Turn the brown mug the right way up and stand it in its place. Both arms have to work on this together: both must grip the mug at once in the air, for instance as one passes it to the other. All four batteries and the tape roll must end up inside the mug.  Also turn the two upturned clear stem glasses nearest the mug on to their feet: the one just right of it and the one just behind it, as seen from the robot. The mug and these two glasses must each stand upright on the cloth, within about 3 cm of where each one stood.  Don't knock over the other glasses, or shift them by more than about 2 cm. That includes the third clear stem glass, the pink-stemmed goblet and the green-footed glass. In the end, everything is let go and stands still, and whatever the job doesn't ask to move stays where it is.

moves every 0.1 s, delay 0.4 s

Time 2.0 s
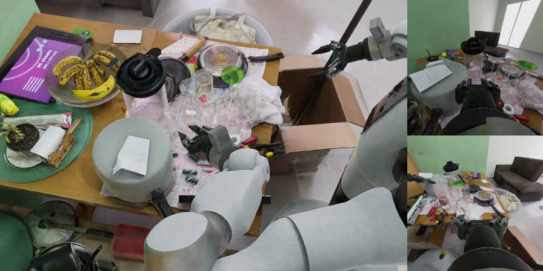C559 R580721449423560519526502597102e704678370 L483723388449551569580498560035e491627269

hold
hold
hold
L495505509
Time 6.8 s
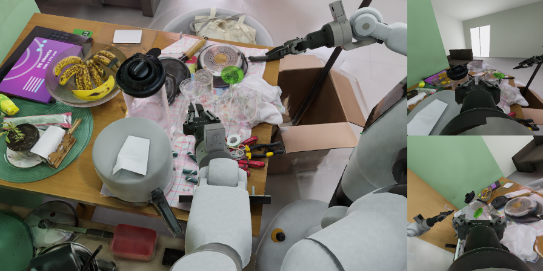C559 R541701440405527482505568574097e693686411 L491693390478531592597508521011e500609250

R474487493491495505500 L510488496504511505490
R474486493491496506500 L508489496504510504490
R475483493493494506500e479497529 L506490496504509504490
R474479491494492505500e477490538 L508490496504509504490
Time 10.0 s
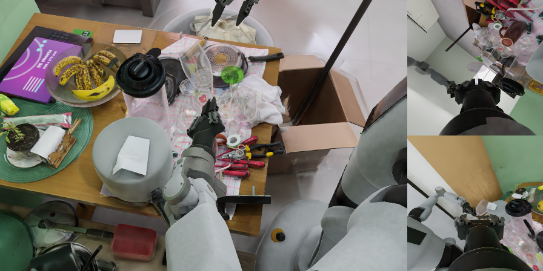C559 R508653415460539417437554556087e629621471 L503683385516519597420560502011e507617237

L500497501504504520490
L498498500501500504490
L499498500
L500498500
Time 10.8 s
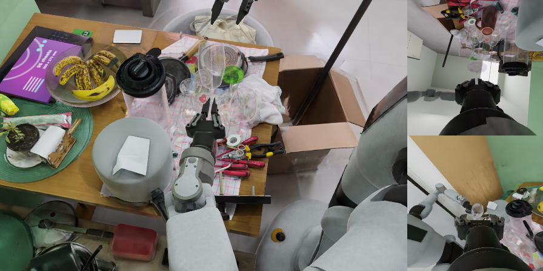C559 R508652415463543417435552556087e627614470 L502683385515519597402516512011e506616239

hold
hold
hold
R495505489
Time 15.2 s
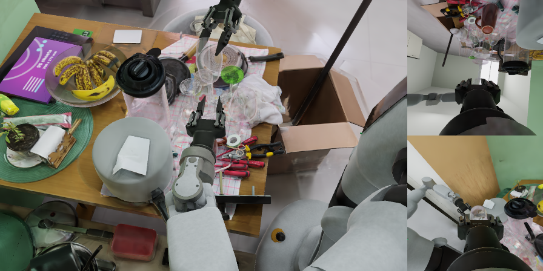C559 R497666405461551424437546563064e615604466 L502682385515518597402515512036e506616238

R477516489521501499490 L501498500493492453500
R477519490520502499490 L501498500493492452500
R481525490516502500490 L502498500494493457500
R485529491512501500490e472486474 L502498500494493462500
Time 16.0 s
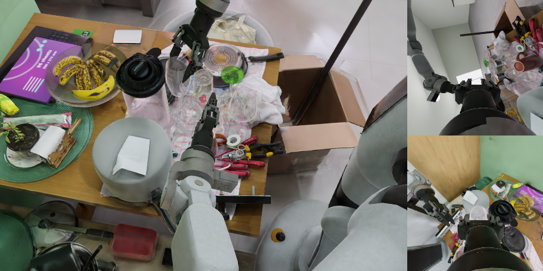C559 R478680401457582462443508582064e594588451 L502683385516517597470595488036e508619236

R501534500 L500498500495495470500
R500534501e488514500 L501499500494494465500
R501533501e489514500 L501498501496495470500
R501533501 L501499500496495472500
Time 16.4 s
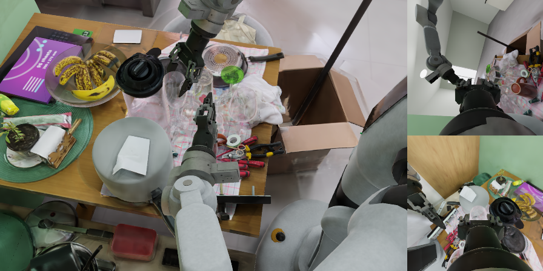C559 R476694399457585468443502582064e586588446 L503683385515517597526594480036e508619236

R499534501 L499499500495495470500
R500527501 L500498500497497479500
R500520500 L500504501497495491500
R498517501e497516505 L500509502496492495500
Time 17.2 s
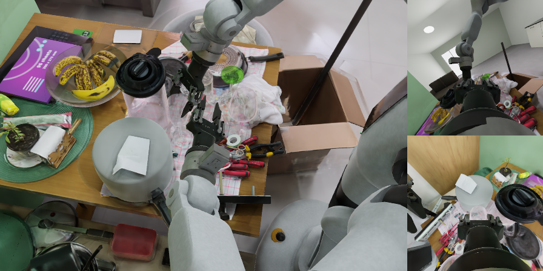C559 R476717399458585469443502582064e578600447 L503684385511519598585549481036e507617237

R500502502 L505521503492486490508
R500502501 L505520503492486491506
R501502501 L506520503492487491508
R501502501 L506520503492487490506
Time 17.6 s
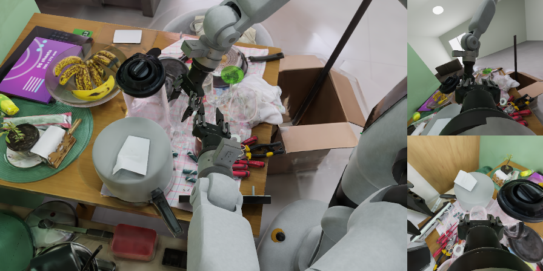C559 R476722398458585468443503582064e577605448 L502693386494529596593536494043e506617239

R501502501 L505521504492487490508
R501502501 L505521504492487491506
L504521503492486491508
L504520503493486491506
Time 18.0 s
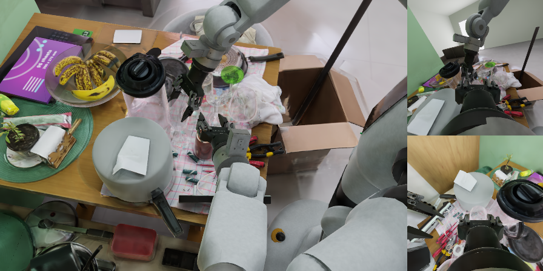C559 R475722398457585468443502582064e577605448 L502701386481540589596525510051e502617245

L504520504493487491508
L502521504492486491506
L500521504492486491508
L500520504492486491506
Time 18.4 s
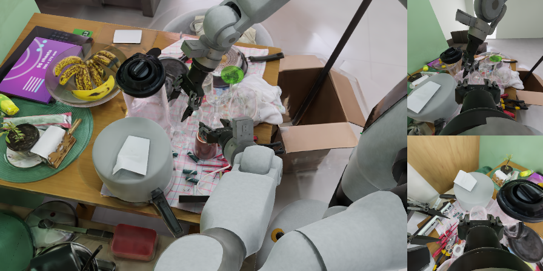C559 R475722399457585468443502582064e577605448 L503712387468556576594512531061e495619260

L499520504492485492508
L499518505493487492506
L499512504496492495500e498497523
Re502504503 L496508503497493497505e499493521
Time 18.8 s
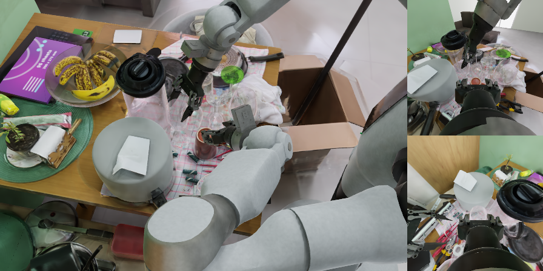C559 R475722399457585468443502582064e577605448 L504722388462570561587504549070e490622274

Re502504503 L498510501496492496505
R501501501 L497509502497492496500
L499507503498494497500
R501501501 L499504502498496498500e501493513
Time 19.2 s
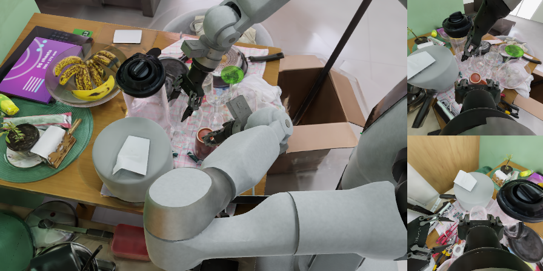C559 R475722398457585468443502582064e578605448 L504729389461579548578501562077e489624285

R501501501 L499503502498497498500e501490512
L497502502499497499500
L498504501499496498500
L500505500498496498500
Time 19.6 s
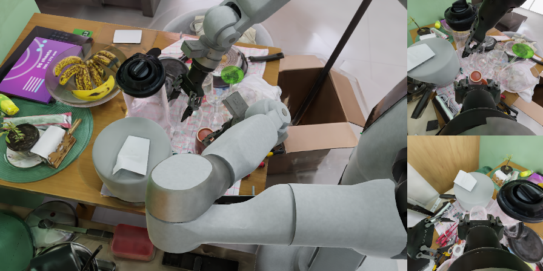C559 R475722398457585468443502582064e578605448 L504732389461582541573500569081e488625291

L500504501498497498500e501494511
L500502501e502491509
L497499501
hold
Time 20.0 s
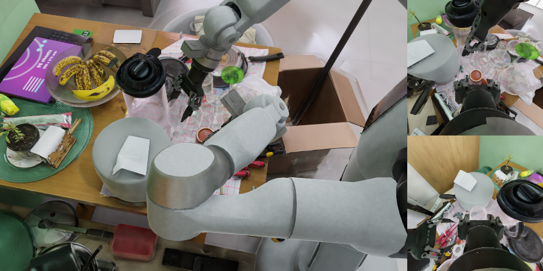C559 R475722398457585468443502582064e578605448 L504734389462585536569500572081e489623295

hold
hold
hold
hold
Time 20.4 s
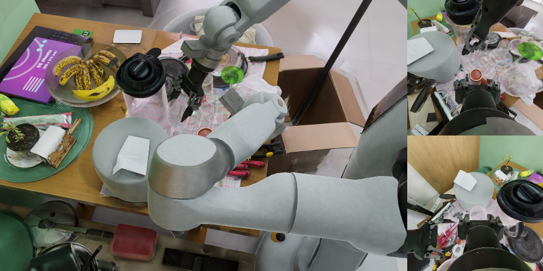C559 R475722398457585469443502582064e578605448 L504735390462586534568500574081e489622298

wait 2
R501501501501500500523 L496508503
R501501501501500500523 L493516506
R507489503500500500518 L491521507500499500500
R511475507500500500506 L490522507
R514467510495502501500 L490521507e502502515
R517466508489505501500 L490521506500499499500e503499517
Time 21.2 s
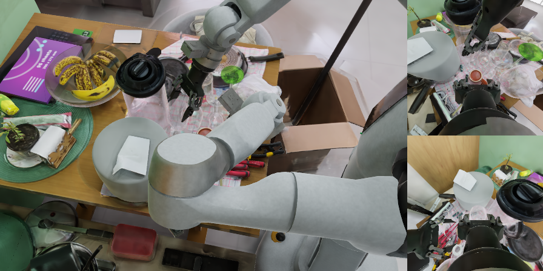C559 R476722399457585469443501582074e579605449 L503737391462586535568500574081e489622299

R515475506485507501500 L492513505
R511482502484508501500 L493507502
R510488501483508501500 L499504501500500500469
R511489500483508501500 L500503499500500500469e502493509
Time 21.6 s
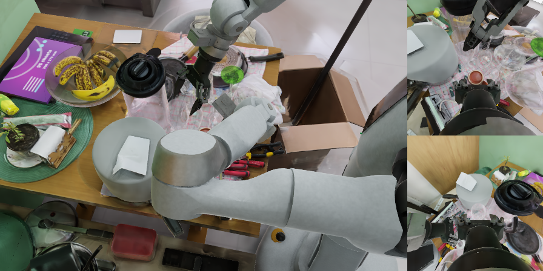C559 R481714402457584466445506583086e585602452 L500746394463586535567499574081e489625303

R510489501483508501500 L500495499500500500478e502486507
R510488500483508501500 L500488499499501500484
R510489501483508500500 L499481500500501500484
R510488501483508500500e528523513 L498477500501500501484
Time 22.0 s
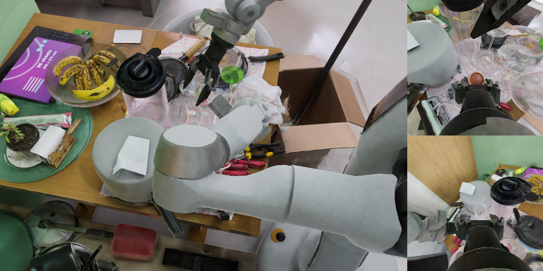C559 R486708403452574453455526586086e597604460 L498748395463586535566498575070e490625306

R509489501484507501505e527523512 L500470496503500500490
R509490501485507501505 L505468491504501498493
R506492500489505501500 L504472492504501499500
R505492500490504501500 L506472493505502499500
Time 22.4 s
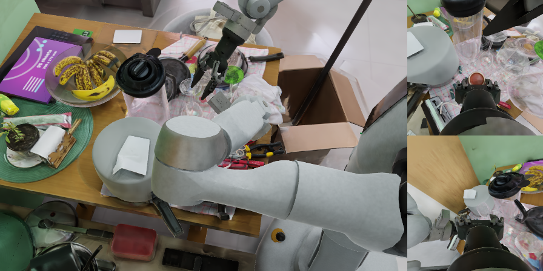C559 R491704404446561442465547581086e607610466 L497743395463586535567499575062e490619305

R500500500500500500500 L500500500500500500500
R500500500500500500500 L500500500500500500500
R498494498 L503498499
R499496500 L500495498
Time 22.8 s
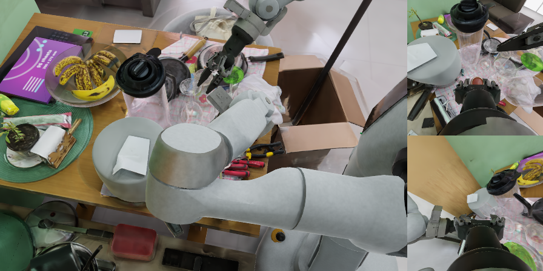C559 R494701404441550437471560574090e615617469 L497732392463585539567495574051e490613298

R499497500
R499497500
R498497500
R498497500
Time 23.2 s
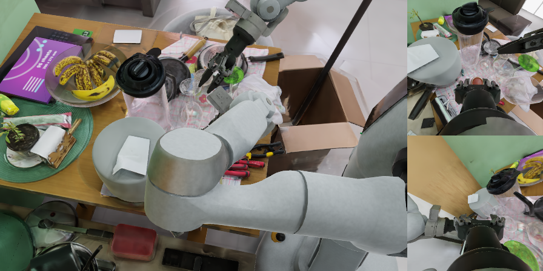C559 R495701404441548435472563573090e616618470 L497730391464584540567493574051e490612295

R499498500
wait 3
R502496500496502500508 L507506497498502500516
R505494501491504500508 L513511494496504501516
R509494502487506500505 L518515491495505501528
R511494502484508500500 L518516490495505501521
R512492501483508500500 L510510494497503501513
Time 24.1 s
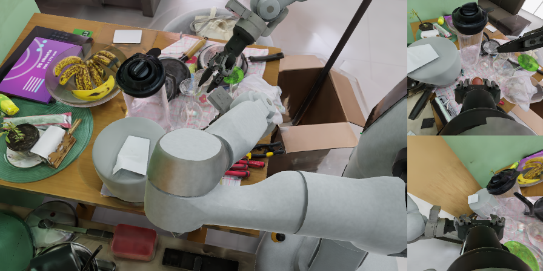C559 R494700404440547435472564572092e617619470 L498730391464584541567493574053e490612295

R512492501483508500500 L504504497
R512492502483508500500e524520502
R512493501482508499500e524521501
R512492501482508499500
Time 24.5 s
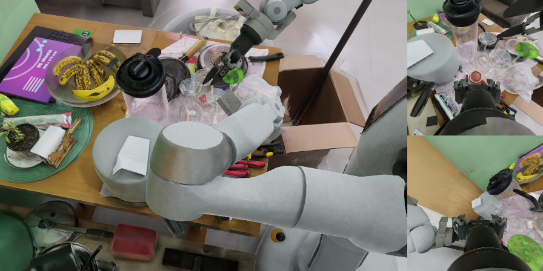C559 R497696405433533433478577560098e624623471 L504735389465586538572498569082e490613299

R512491501483508500500
R512491501483508500500
R513492501482508500500
R513492501482508500500
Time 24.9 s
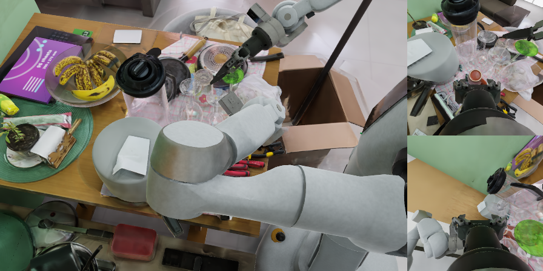C559 R502691406425516435485590541098e633630472 L504735388465586538572499569084e490613299

R513493500483508499500
R512492500483508500500e517515497
R511492500484507500500e516516496
R508497500489505499500
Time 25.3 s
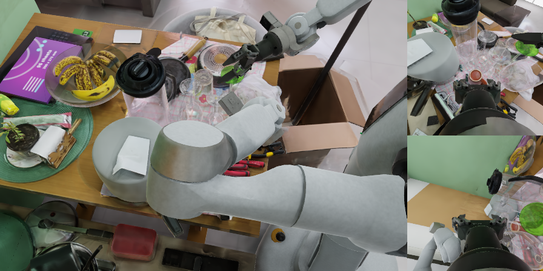C559 R506686407418500443488598518098e640634471 L504735388465586538572499569084e490613299

R507496499491504500500
R506495500491504500500
R506498499492503500500
R505497500493503500500
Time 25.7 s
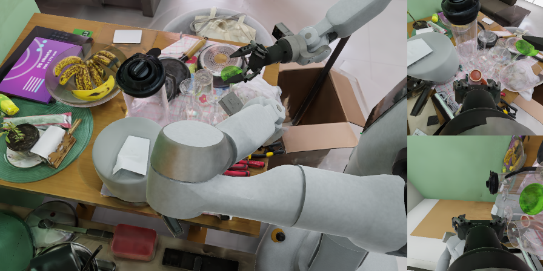C559 R510683408412489454489599497098e645639470 L504735388465586538572499569084e490613299

R503500500496502499500e508508497
R503499499496502500500e509509497
R504498500494502500500
R505498500493502500500
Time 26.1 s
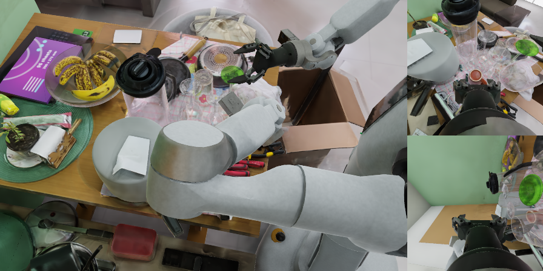C559 R512681409410483460488598487098e647640470 L504735388465586538572499569084e490613299

R504498500495502500500
R502500499
hold
hold
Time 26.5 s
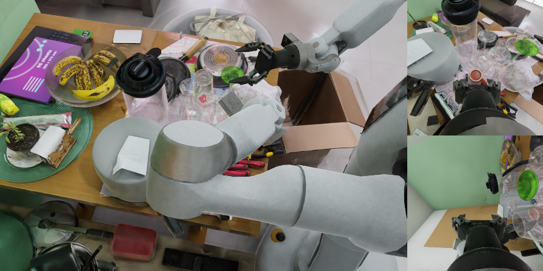C559 R513680409409480465487597479098e649643469 L504735388465586538572499569084e490613299

hold
L497507503500496500500
L495513505500493499500
L492518508500493499500
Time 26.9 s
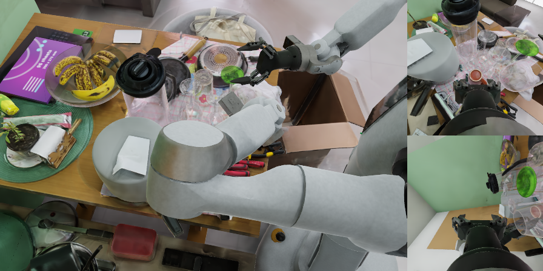C559 R514679409408479467487596476098e650643469 L504735388465586538572499569084e490614300

L489520510500494500500
L489521510500497500500
Re506505498 L489520509
Re506506497 L491513506
L495508503
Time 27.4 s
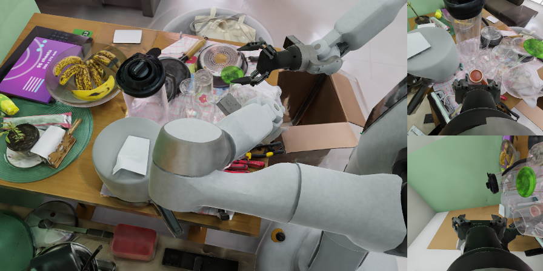C559 R514679409408479467487596476098e650644469 L502741390463586535567499574084e490618304

L497503502500500500466e502496507
L498501501500500500466e502495506
L497498501500500500476
L498498502500500500482
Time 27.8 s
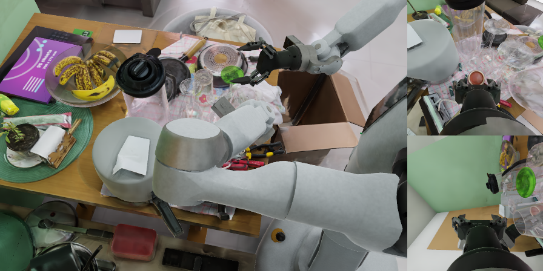C559 R514680409408479467487596476098e651645468 L499748393462586534565499576084e490623307

L498498502500500500482
L498498502500500500482
L498491501
L498485501
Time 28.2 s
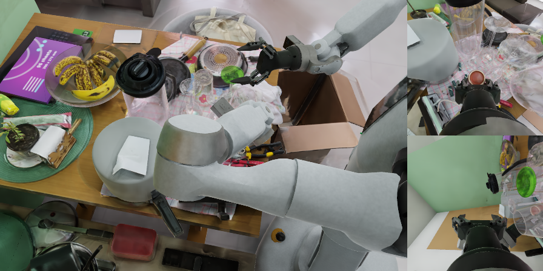C559 R514679409408479467487596476098e651645468 L499749393463586534566499575069e491622309

L499480500
L500478499501500500490
Re505505498 L501471496503500500490
Re506506498 L503466493505501499490
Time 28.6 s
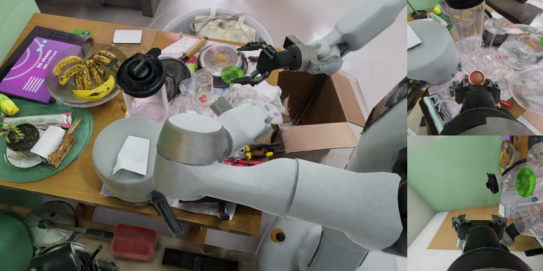C559 R514679409408479467487596476098e652645468 L499747393463587533566499575069e491620308

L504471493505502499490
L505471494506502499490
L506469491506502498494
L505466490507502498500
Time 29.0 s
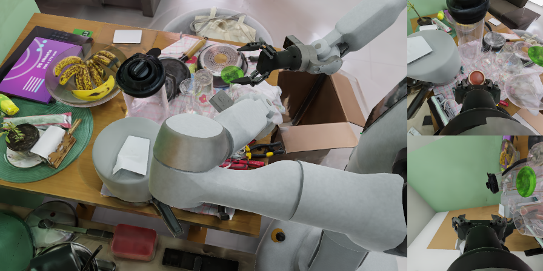C559 R514679409408479467487596476098e652646468 L498737392462586536565497576069e491614302

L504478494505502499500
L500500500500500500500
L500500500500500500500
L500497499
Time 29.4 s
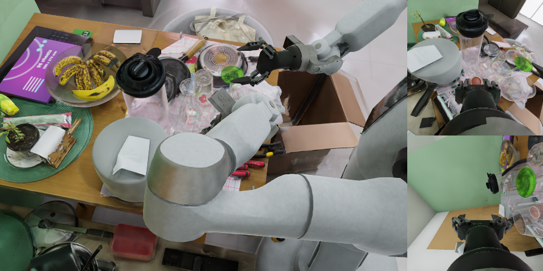C559 R514679409408479467487596476098e653646468 L498724389464582544567489574051e491608290

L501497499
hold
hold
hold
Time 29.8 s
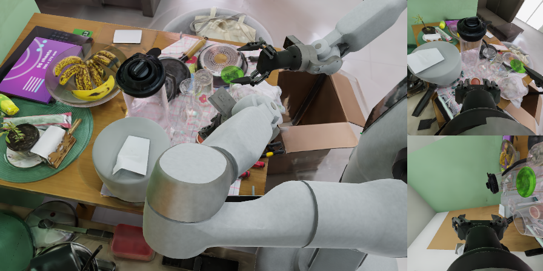C559 R514679409408479467487596476098e653646468 L499721389465581547567487573050e492606285

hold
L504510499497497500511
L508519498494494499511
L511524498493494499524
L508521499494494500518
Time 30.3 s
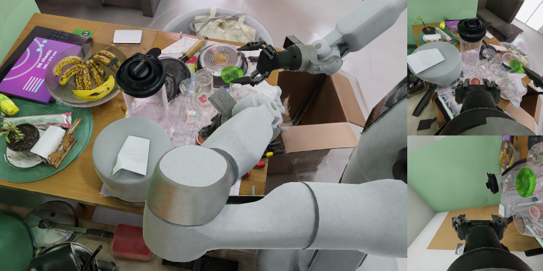C559 R514679409408479467487596476098e653647468 L499720388465581547567487573050e492606285

L507518499495495499511
L505514499496495499500e498517512
L501508499498497500500e497516504
L503507501499498500512
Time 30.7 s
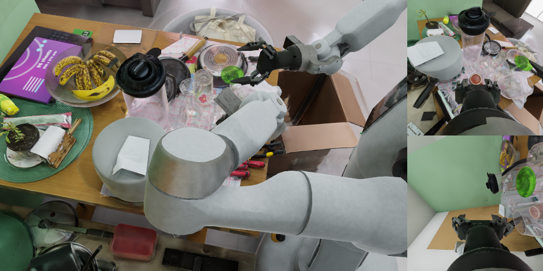C559 R514679409408479467487596476098e653647468 L501726388463584540562491578065e491609293

L502507500498497500512
L504508499497498499508
L502506499e499512502
L502506499498498500500e498513501
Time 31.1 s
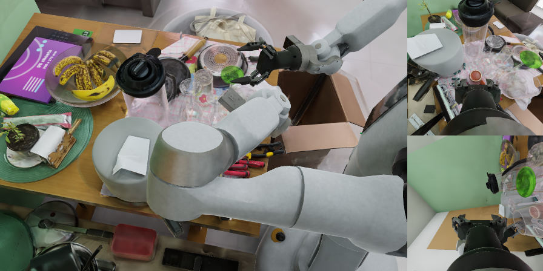C559 R514679409408479467487596476098e653647468 L504731387461586532558495582078e490615299

L502507498498497500500
L502505501
L502505499499498499500
L501503499
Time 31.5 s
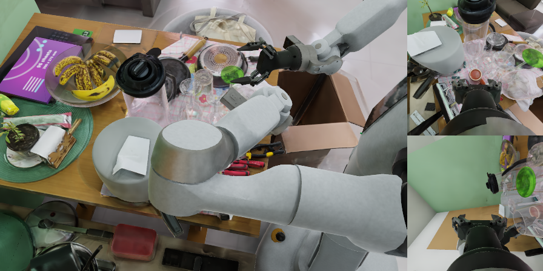C559 R514679409408479467487596476098e653647468 L505734387461587529556498583088e490617302

hold
hold
hold
hold
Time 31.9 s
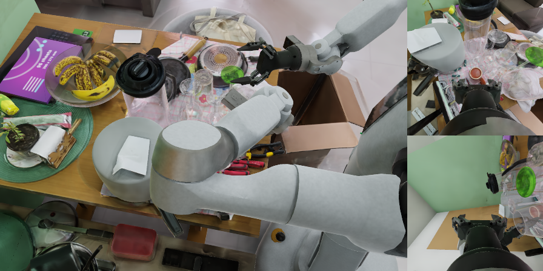C559 R514679409408479467487596476098e653647468 L506736387460588527554499584088e490620303

L496512502
L491522505
L487527506
L487524506
L490516504
L492514503499499501500
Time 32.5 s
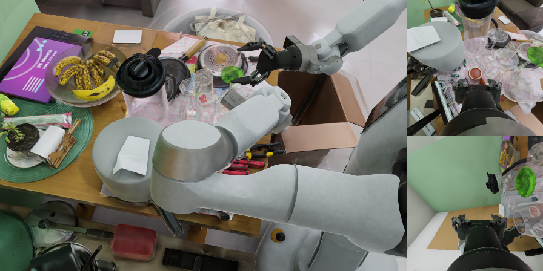C559 R514679409408479467487596476098e653647468 L505739388461588527553498585088e490622304

L493513503e503502512
L494513502e502500510
L492510502
L494506502
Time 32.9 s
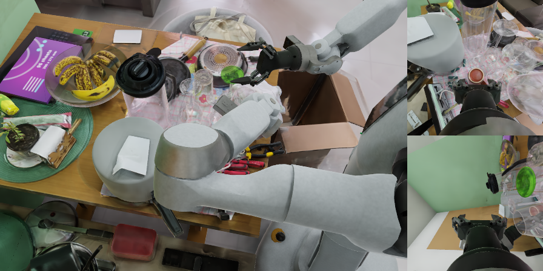C559 R514679409408479467487596476098e653647468 L501747390460588526552499585088e490626307

L497506500
L498506500
L499504500
L499502500500501500460e501497504
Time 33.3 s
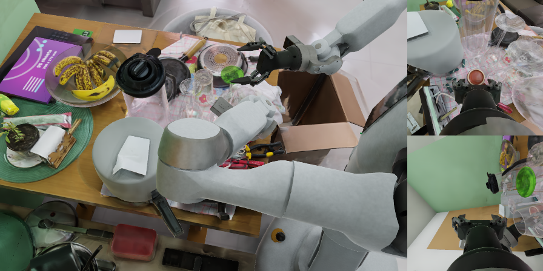C559 R514679409408479467487596476098e653647468 L499751392460588525552499585088e491628310

L500501500500501500460e501496504
L498500500500500501463
L499499500500500501468
L499499500500500500468
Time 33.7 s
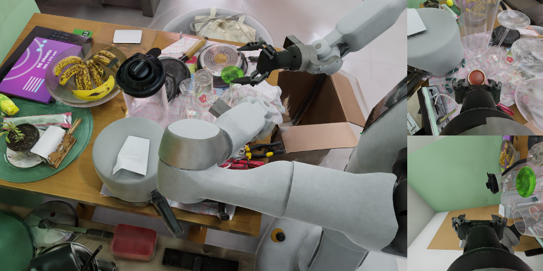C559 R514679409408479467487596476098e653647468 L498753392460588525552499585083e491628311

L499500500500500500468
L499498500
L499495500
L499494500
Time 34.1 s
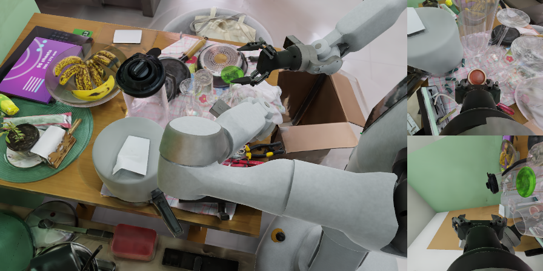C559 R514679409408479467487596476098e653647468 L498753392460588525553499585073e491628312

L500494501
L500496501
L500497502
L500498501
L500498501
L500498501
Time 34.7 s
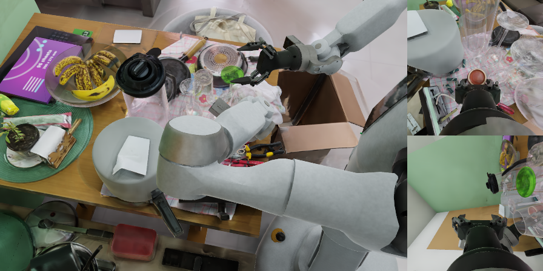C559 R514679409408479467487596476098e653647468 L498752391460588525553500585073e491626311

hold
hold
hold
hold
L500498500
